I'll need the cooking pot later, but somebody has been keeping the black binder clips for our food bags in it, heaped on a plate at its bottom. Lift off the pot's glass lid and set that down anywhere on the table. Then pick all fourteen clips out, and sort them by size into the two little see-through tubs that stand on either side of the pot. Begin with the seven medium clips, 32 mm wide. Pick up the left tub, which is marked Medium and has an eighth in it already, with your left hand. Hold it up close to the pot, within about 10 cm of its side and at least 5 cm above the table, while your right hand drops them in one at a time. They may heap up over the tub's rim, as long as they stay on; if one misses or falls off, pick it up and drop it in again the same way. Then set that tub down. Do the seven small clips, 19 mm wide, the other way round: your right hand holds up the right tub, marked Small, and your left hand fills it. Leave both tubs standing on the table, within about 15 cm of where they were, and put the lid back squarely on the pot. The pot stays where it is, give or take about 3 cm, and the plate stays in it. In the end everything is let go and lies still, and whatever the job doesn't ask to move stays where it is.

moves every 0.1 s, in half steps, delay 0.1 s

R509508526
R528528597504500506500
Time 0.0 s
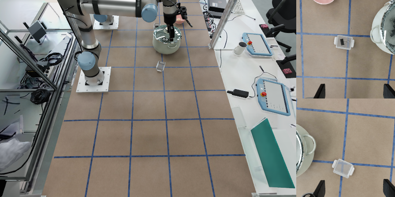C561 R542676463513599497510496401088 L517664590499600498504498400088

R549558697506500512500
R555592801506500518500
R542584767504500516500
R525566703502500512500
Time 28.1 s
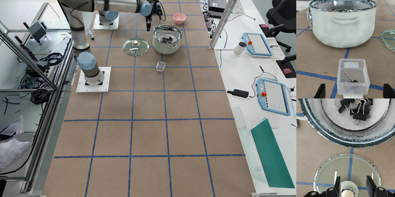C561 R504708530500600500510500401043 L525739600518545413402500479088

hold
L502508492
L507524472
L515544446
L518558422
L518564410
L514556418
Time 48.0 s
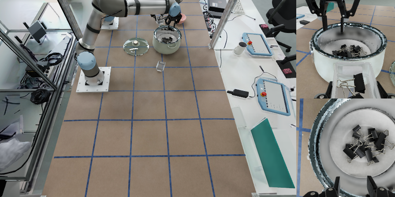C561 R554713541501600508401501487045 L531718575526545415405500470064

R510502484500522502500
R506502490500512500500
R502500496500506500500
hold
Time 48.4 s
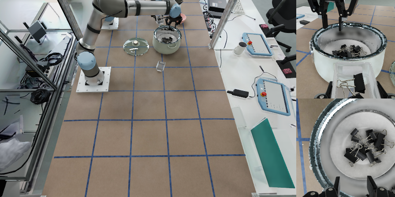C561 R555713539501600508400501498045 L531718575526546415405500470064

hold
hold
R500510496506514500500
R500520492512526498500
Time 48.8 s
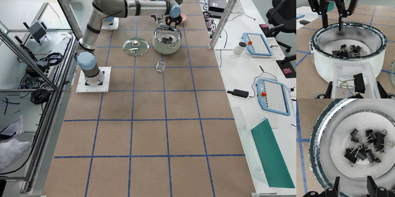C561 R555713539501600508400501500045 L531718575526546415405500470064

R500530490518538498500
R500536490522546497500
R500538490524550499500
R500540490526552501500
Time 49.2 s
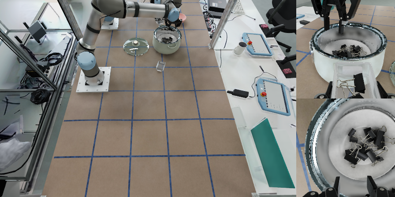C561 R556716537503599514401501513045 L531718575526546415405500470064

R500540488526552501500
R498542488528554503500
R498540488528552503500
R498540488528552505500
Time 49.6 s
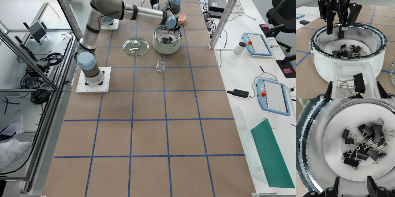C561 R556721536507597523406498535045 L531718575526546415405500470064

R500540494524542505500
R500542498520534506500
R502542504514524504500
R502542508508516502500
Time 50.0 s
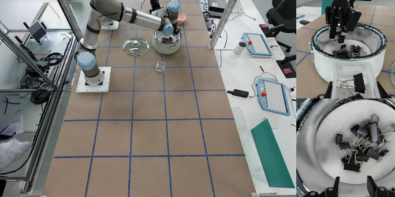C561 R556725535510594532415492551045 L531718575526546415405500470064

R504546512504510502500
R504548514
R502544514
R502540514
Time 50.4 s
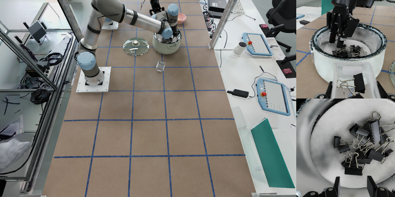C561 R556730536512594533418490556045 L531718575526546415405500470064

R500536514
R500534512
R500530512
R500528510
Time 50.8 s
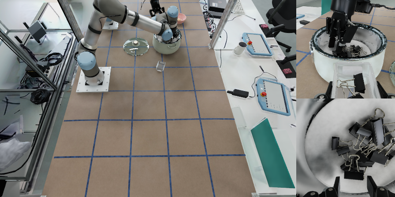C561 R557734537512594533418490556045 L531718575526546415405500470064

R500524510
R500520508
R500514506
R500510504
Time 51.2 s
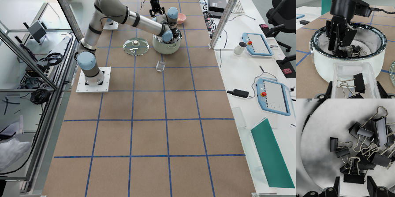C561 R557736538512594533418490556045 L531718575526546415405500470064

R500506504500498500460
R500506504500498500460
R500504502500498500460
hold
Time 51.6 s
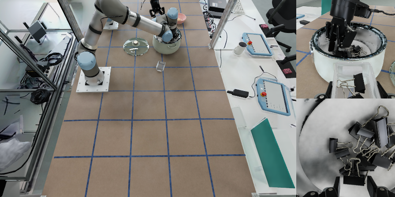C561 R557737538511594533418490556040 L531718575526546415405500470064

R500500502500500500466
R500500500502500500468
R500500500502500500468
R500500500500500500468
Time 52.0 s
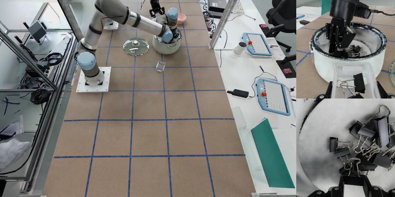C561 R557737539511594534417490556032 L531718575526546415405500470064

hold
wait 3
R496476490
R492452482
R482420482492492500490
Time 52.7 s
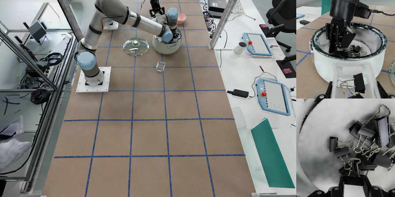C561 R557737538511594533417490556032 L531718575526546415405500470064

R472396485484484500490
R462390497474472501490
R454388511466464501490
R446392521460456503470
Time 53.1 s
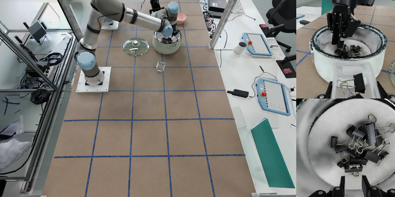C561 R554727536509595528415493552026 L531718575526546415405500470064

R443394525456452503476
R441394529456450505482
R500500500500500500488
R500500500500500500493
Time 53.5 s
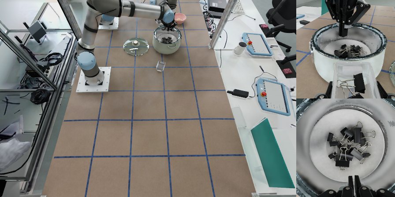C561 R547716539503599513407499536003 L531718575526546415405500470064

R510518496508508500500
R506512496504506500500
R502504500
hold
